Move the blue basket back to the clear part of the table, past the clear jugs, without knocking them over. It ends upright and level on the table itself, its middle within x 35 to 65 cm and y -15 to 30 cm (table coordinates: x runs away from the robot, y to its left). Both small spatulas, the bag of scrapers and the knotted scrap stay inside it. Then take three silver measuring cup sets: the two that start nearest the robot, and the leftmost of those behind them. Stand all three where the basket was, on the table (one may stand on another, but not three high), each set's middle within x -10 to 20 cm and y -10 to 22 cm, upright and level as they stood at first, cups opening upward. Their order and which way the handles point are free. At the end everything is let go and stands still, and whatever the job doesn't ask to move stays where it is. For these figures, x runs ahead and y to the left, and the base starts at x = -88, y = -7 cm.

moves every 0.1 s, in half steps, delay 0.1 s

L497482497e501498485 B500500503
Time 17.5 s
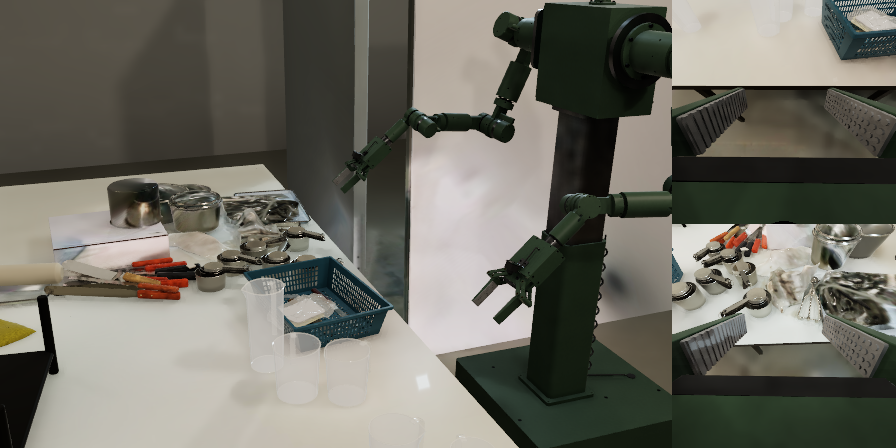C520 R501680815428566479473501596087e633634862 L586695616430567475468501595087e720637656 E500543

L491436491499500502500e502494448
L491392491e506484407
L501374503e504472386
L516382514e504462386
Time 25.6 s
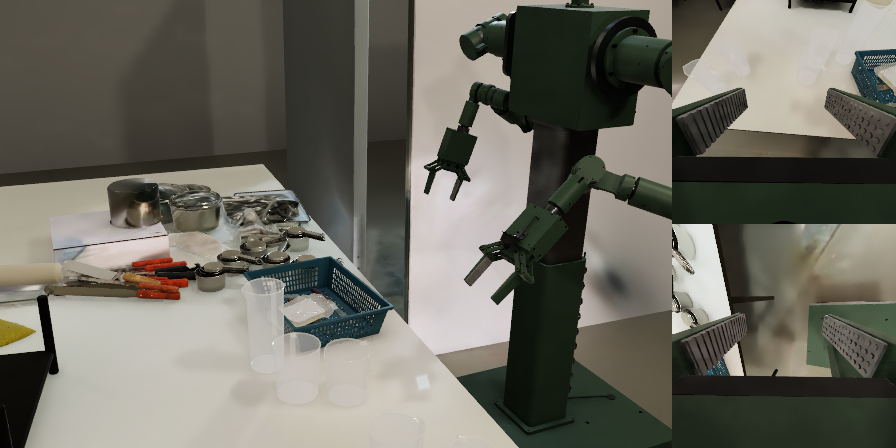C520 R580676774470595490590532531087e660624826 L573662574433568470461501592087e702628591 E500543

B516511504
B516511504
B516511504
B516511504
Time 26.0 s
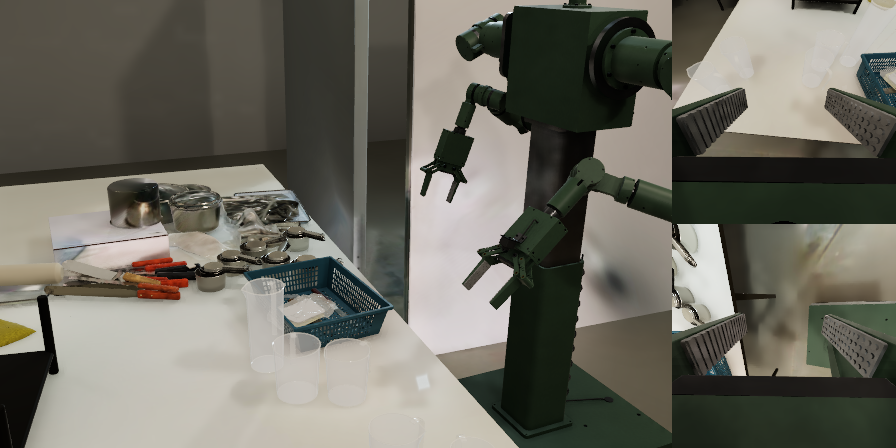C520 R576676769470595490589532531087e656624821 L571662569433568470460501592087e700628587 E500543

B517511504
B517511504
B517511504
B517512504
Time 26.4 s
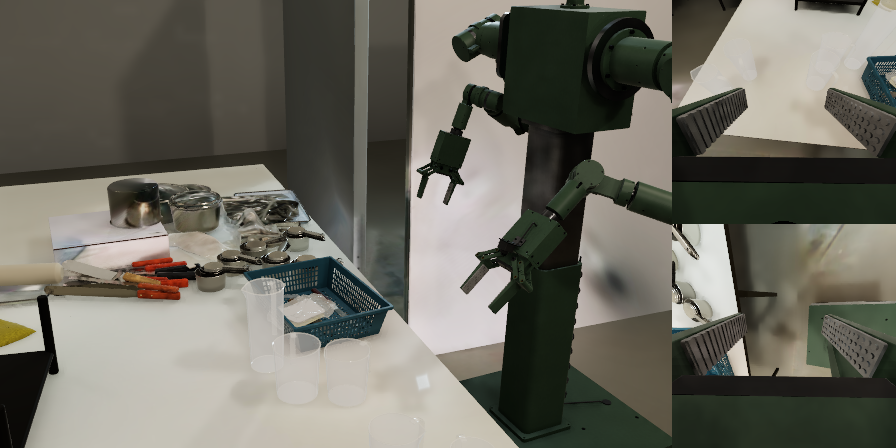C520 R574676765470595489589532532087e653624818 L570662565433568469459501591087e699628584 E500543

B516512504
B516511504
B516511505
B516511505
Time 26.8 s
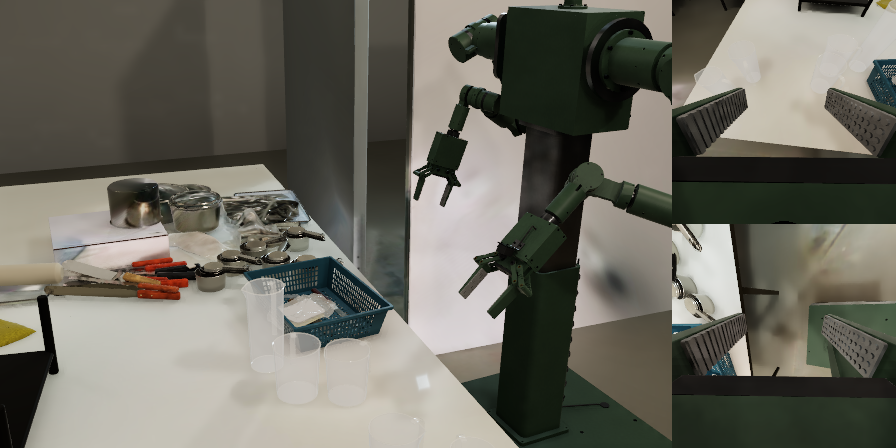C520 R571676760470595489589532533087e649624813 L568662560433568469459501591087e697628579 E500543

B517511504
B517511504
B517511504
B517511504
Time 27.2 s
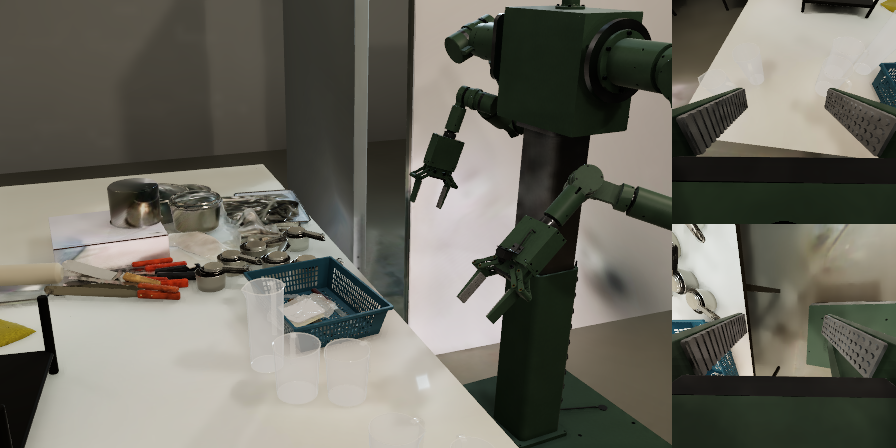C520 R567676754470595489589532533087e645624809 L566662554434568468458501591087e695628575 E500543

B516511504
B516511504
B516511504
B516511505
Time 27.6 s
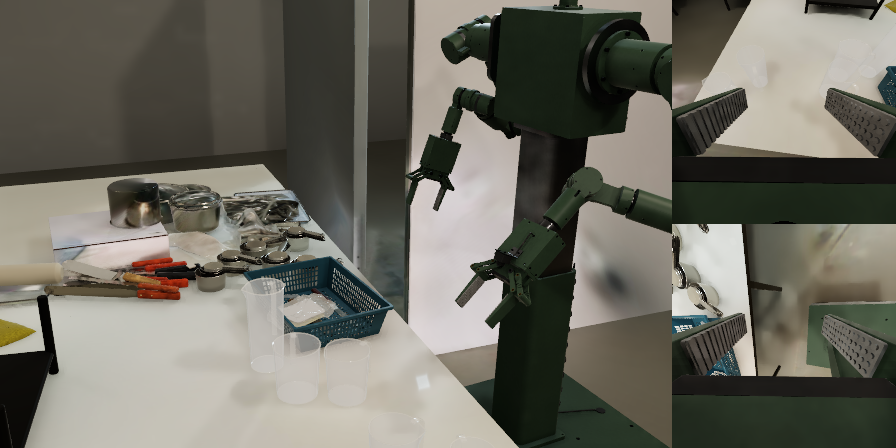C520 R564676749470595489588532534087e642624804 L565662549434568468457501590087e693628571 E500543

B517511505
B517511504
B517511504
B517511504
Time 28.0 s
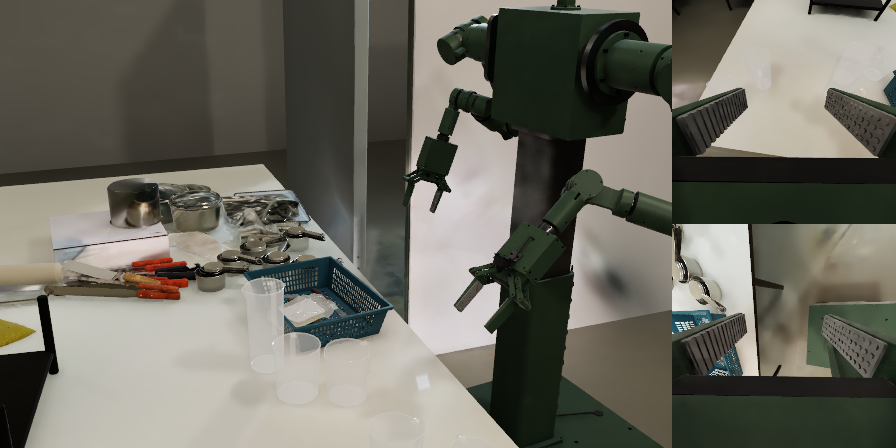C520 R561676744470595488588532535087e638624800 L563662544434568467456501590087e692628567 E500543

B516511504
B516511504
B516511504
B517511504
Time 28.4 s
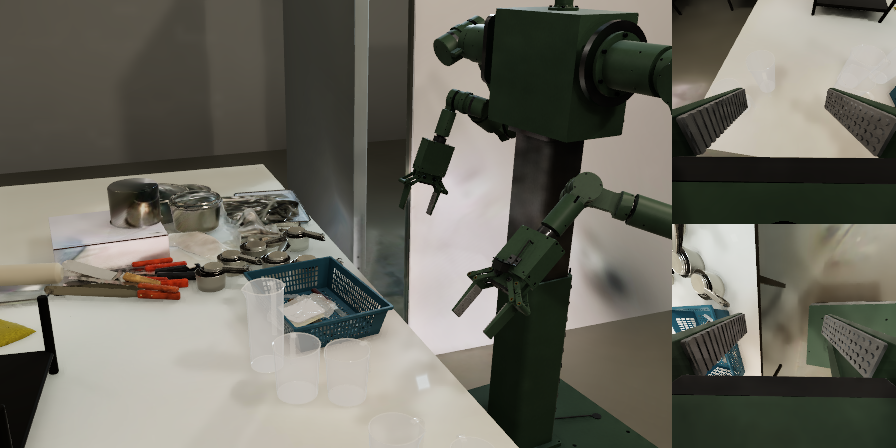C520 R558676739470595488588532536087e635624795 L562662539434568467456501590087e690628563 E500543

B517511504
B517511504
B517511504
B516511504
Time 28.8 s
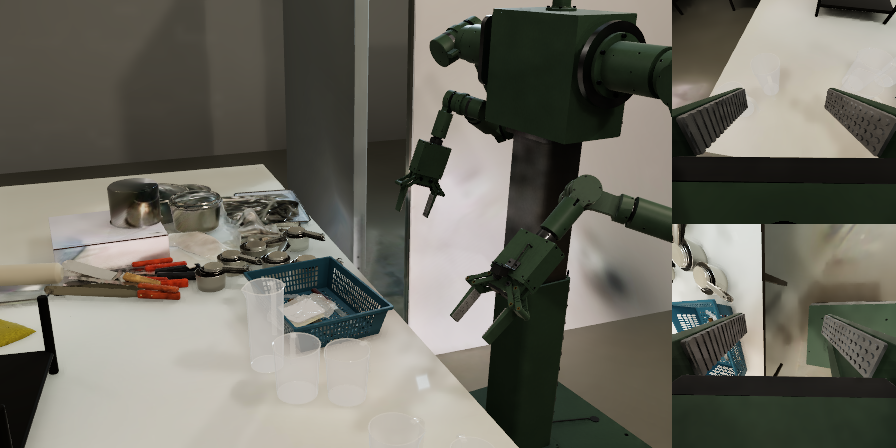C520 R555676734470595488588532536087e631624791 L560662534435568466455501589087e688628559 E500543

B516511504
B516511504
B516511504
B517511504
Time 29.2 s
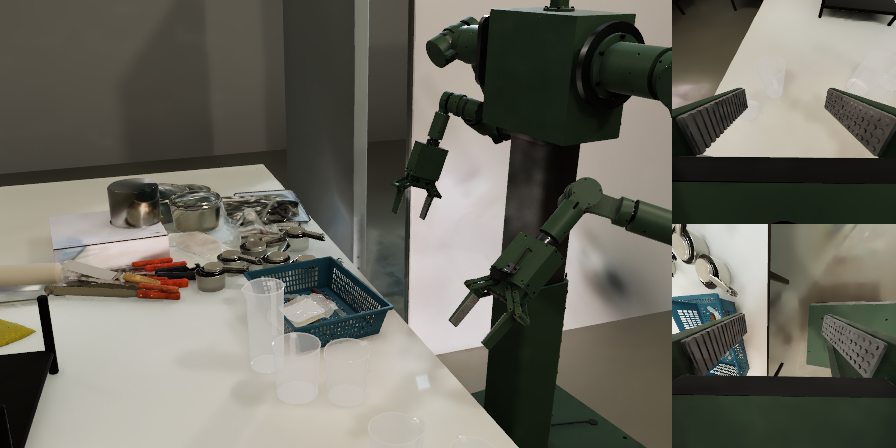C520 R552676729471595488587532537087e628624787 L559662529435568466454501589087e687628555 E500543

B517511505
B517511505
B517511504
B517511504
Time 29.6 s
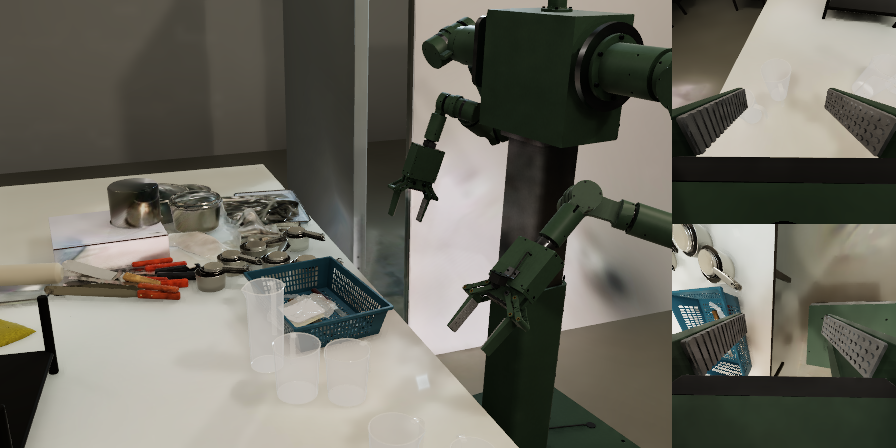C520 R549676725471595487587532538087e625624783 L558662525435568465453501589087e686628552 E500543

B516511504
B516511504
B516511504
B517511504
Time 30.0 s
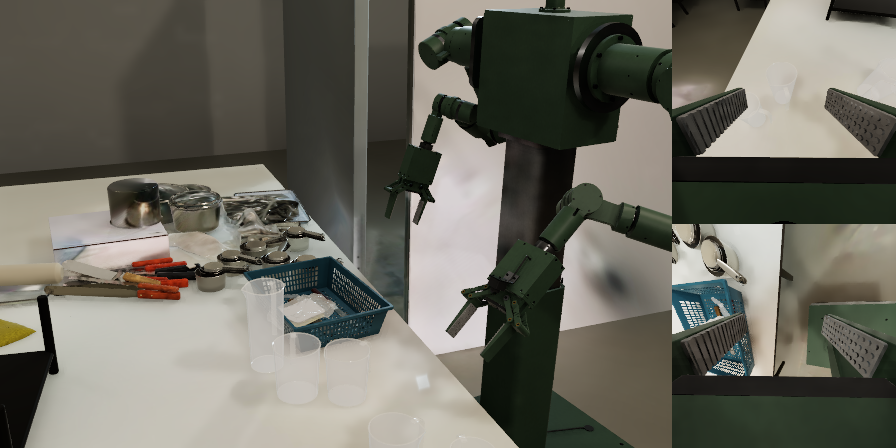C520 R546676719471595487587532538087e621624778 L557662519436568465453501588087e684628548 E500543

B517511504
B517511504
B517511504
B516511505
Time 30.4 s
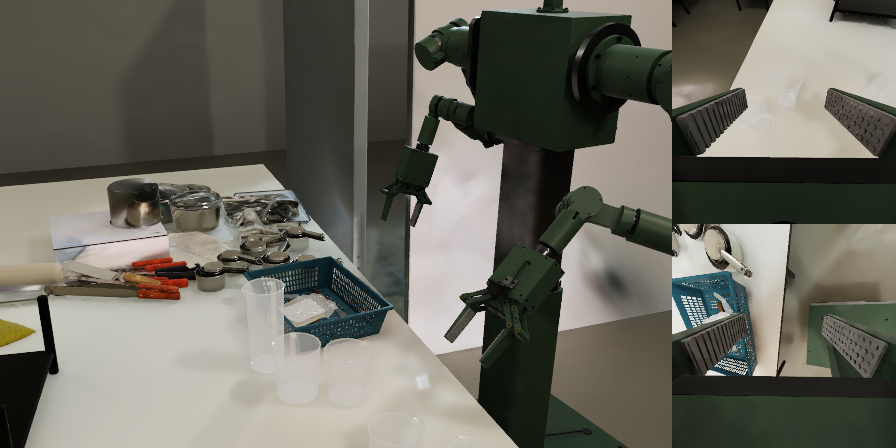C520 R544676715471595487586532539087e618624774 L555662515436568464452501588087e683628544 E500543

B516511505
B516511504
B517511504
B517511504
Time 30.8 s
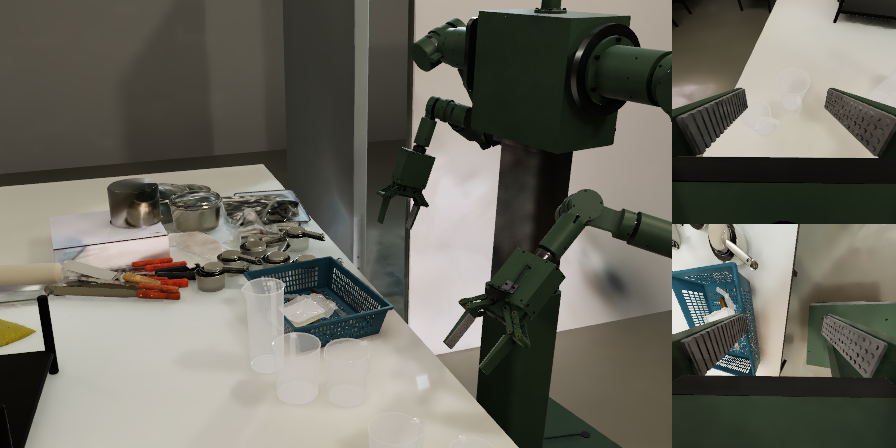C520 R541676709471595487586532540087e615624769 L554662509436568464451501587087e681628540 E500543

B517511504
B517511504
B516511504
B516511504
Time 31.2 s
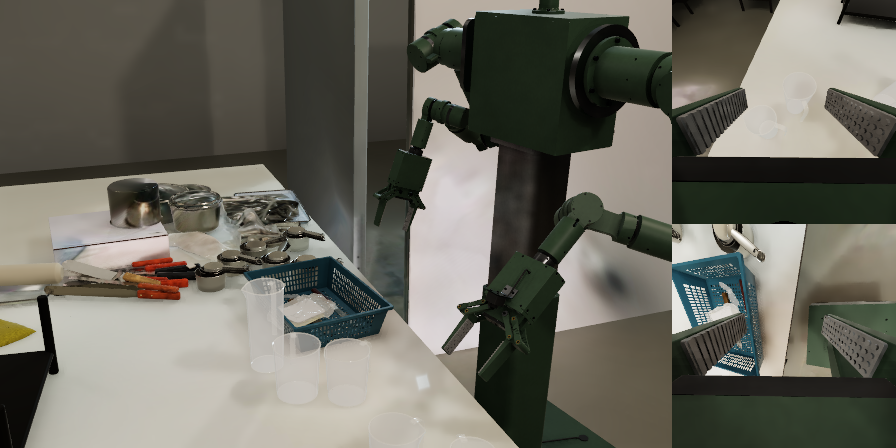C520 R538676704471595487586532540087e611624764 L553662504436568463451501587087e680628535 E500543

B516511504
B517511505
B517511504
B517511504
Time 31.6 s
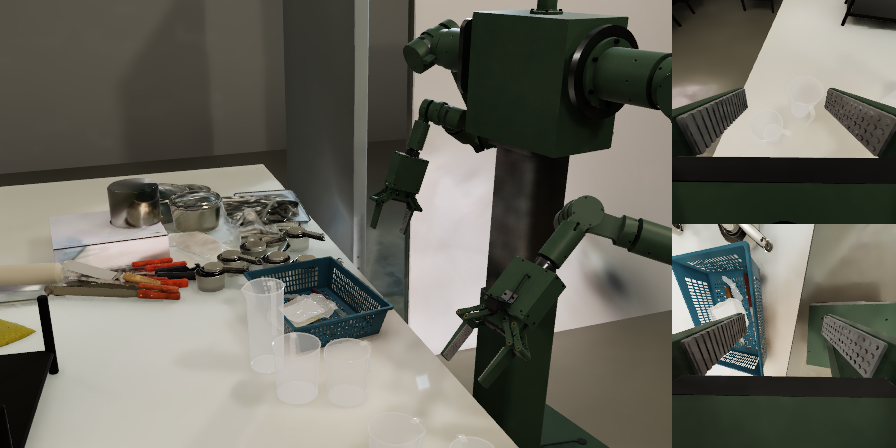C520 R535676699471595486585532541087e609624760 L552662500437568463450501587087e678628532 E500543

B517511504
B517511504
B516511505
B516511505
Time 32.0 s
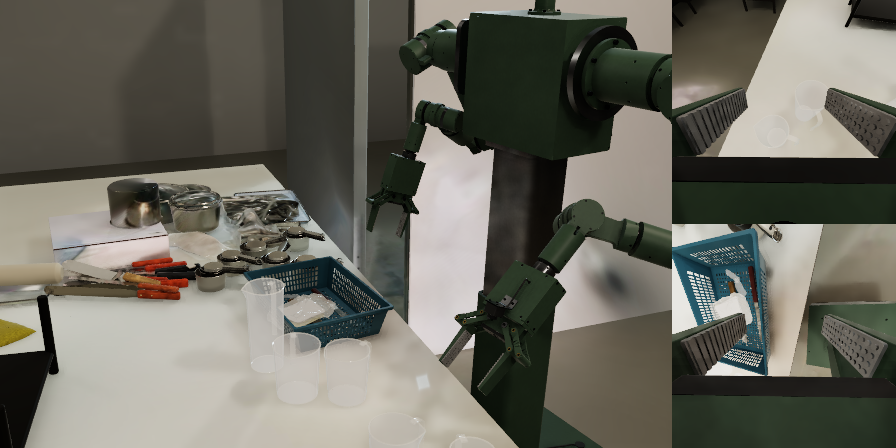C520 R533676694471595486585532542087e606624755 L551662495437568462449501586087e677628528 E500543

B516511504
B516511504
B517511504
B517511504
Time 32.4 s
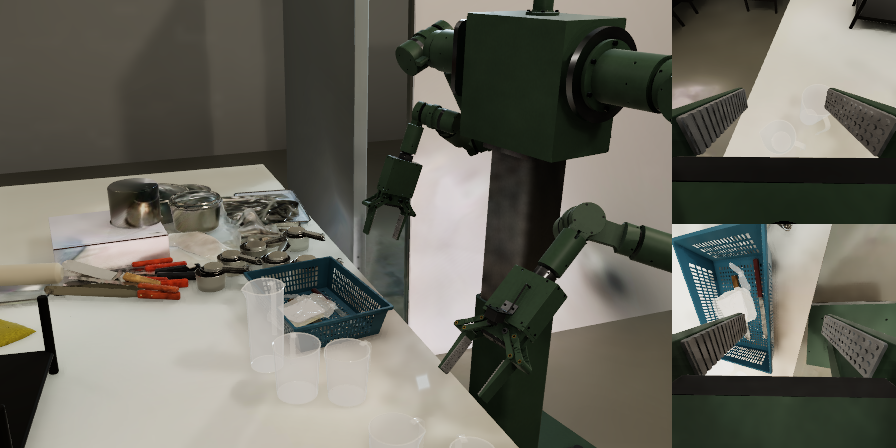C520 R530676688471595486585532542087e602624750 L550662489437568462449501586087e676628523 E500543

B517511504
B517511504
B517511504
B517511505
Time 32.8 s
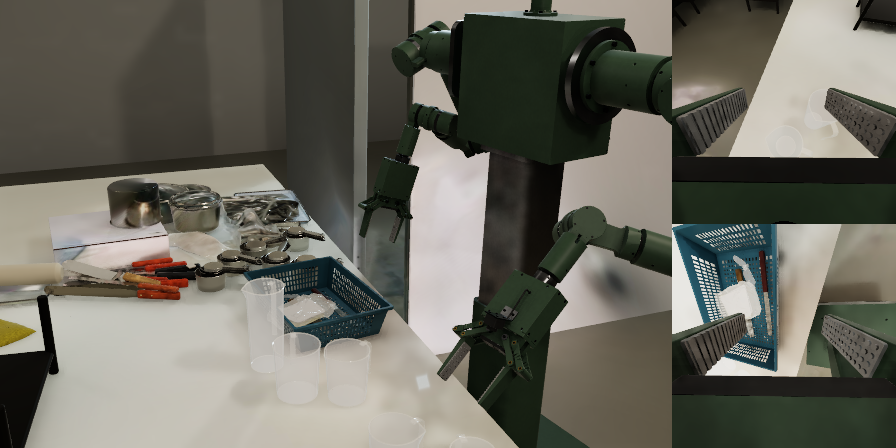C520 R527676683471595486584532543087e599624746 L549662484438568461448501585087e674628519 E500543

B516511505
B516511504
B516511504
B517511504
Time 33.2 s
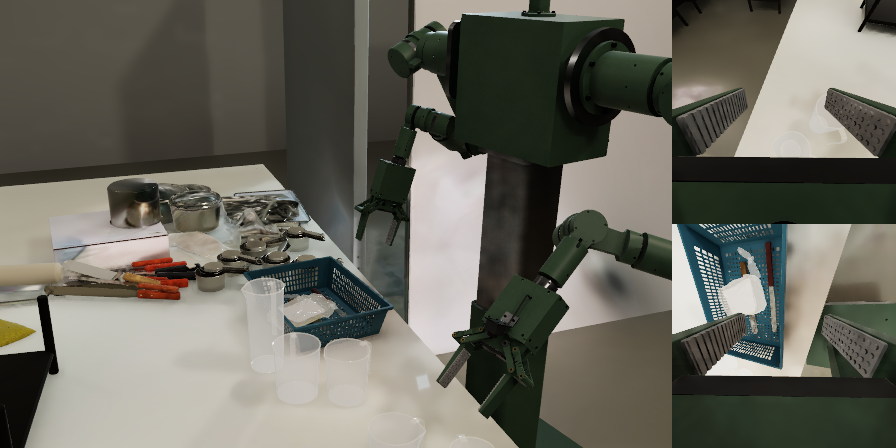C520 R525676678472595485584532544087e596624741 L548662479438568461447501585087e673628515 E500543

B517511504
B513508503
B508505502
hold
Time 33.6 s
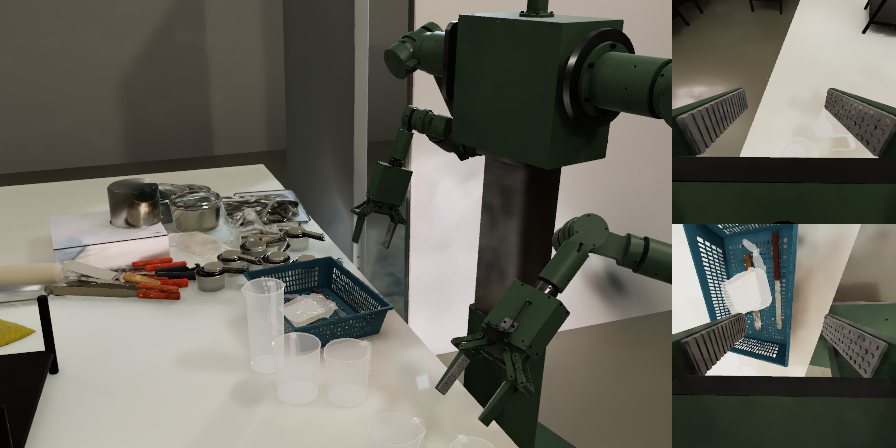C520 R523676673472595485584532544087e594624737 L547662475438568460447501585087e672628512 E500543

hold
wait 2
R496512502500502500460
R494524506500502500460
R495526508501502498464
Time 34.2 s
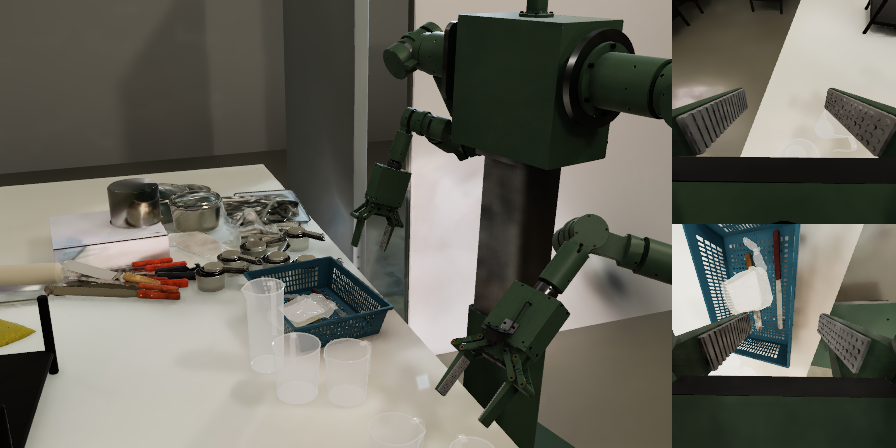C520 R522679673471595485584532544059e593624738 L547662474438568460447501585087e672628512 E500543

R497526508501504498483
R496526507
R495528508500502500505
R495528508
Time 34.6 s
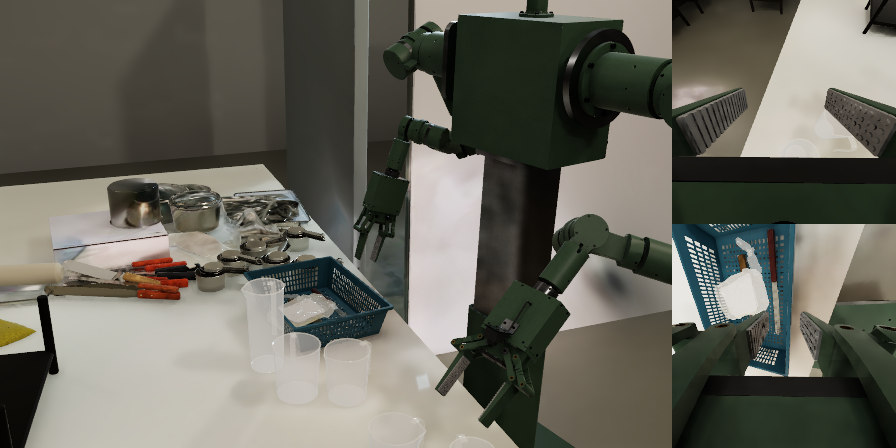C520 R521684675472595486585532542040e593623740 L547662474438568460447501585087e672628512 E500543

R499518506
R498516503
R494524501500502500500
R493528503
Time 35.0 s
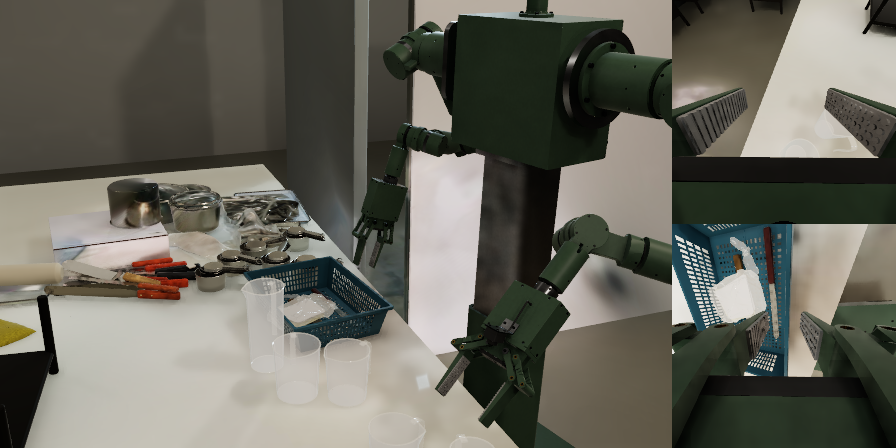C520 R520689675472595486585532542040e593623743 L547662474438568460447501585087e672628512 E500543

R493526503
R493526503501502498500
R494526501
R493524500
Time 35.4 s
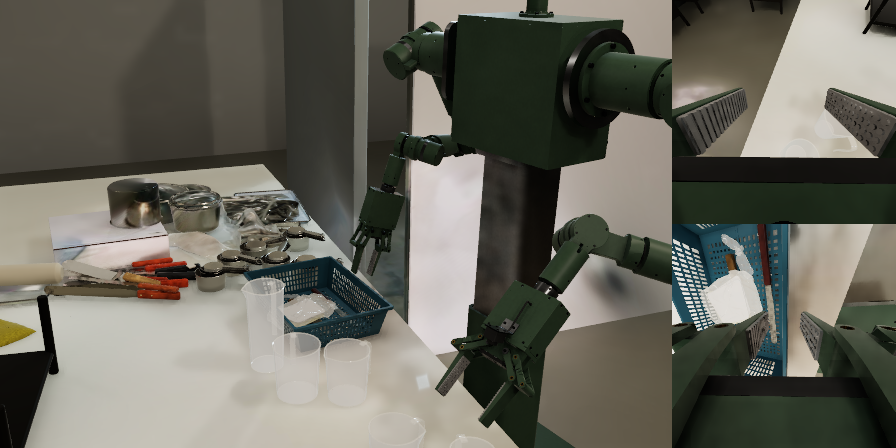C520 R519694676472595487586531541040e592623744 L547662474438568460447501585087e672628512 E500543

R494518501
R496516500
R496516500
R494516499
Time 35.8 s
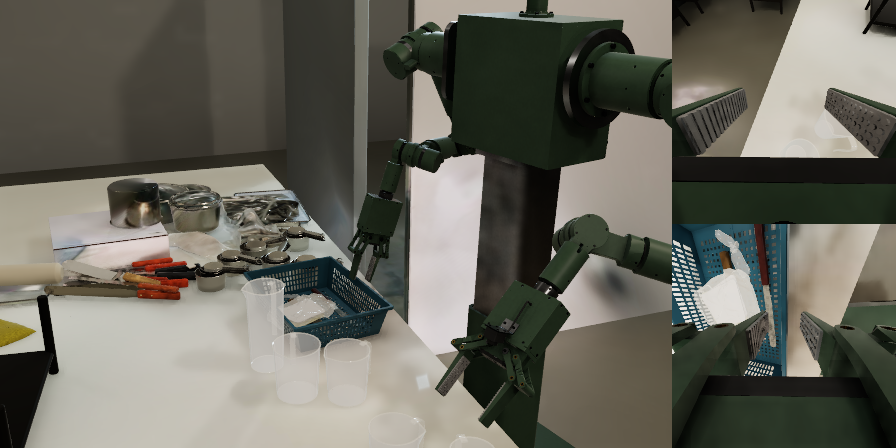C520 R517698676472595487586531541040e591624744 L547662474438568460447501585087e672628512 E500543

R495516497
R497512498
R496512500
R496512500
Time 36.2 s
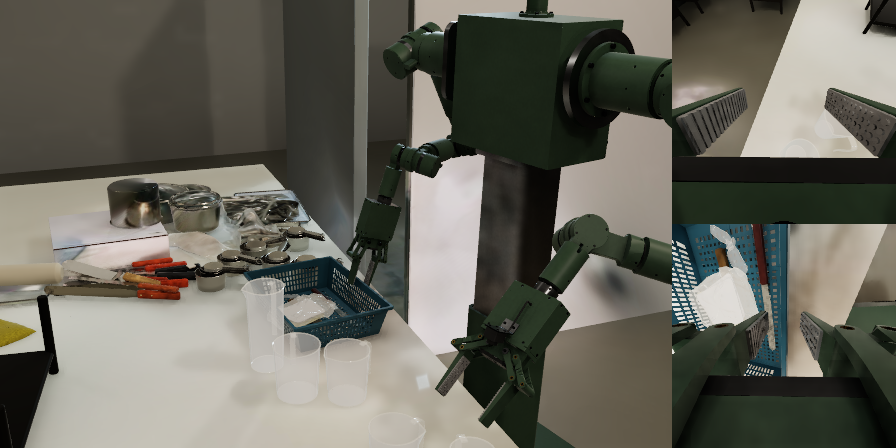C520 R517702675472595487586531541040e590624744 L547662474438568460447501585087e672628512 E500543

R497510498
R498508499
R498508499
R498508499
